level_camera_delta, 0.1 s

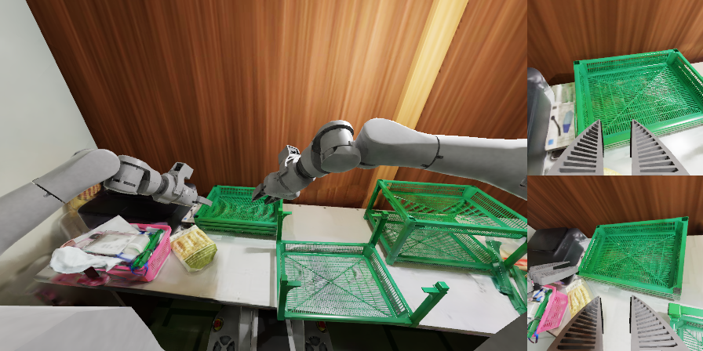R -11 376 491, -46 75 48, 89 40 22, 41. L -245 467 592, 27 75 61, 94 -5 -35, 41. Base. Camera 659, 0 50 87, 100 0 0

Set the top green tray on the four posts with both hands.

R504540534491510484501 L477503548498488503501 B500500500
